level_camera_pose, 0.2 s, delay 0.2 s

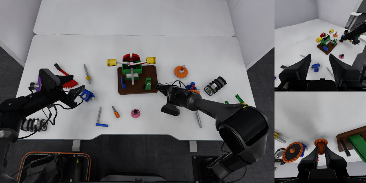R 179 797 339, 10 88 47, -95 -5 30, 18. L -220 613 289, 58 48 65, 75 0 -67, 57. Camera 849, 1 92 39, 100 -2 0
R545699335510588547405495530018 L445653322558548565575500433057

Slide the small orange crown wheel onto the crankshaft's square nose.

R541695333497588547418471550000 L445653322558549565575500433058
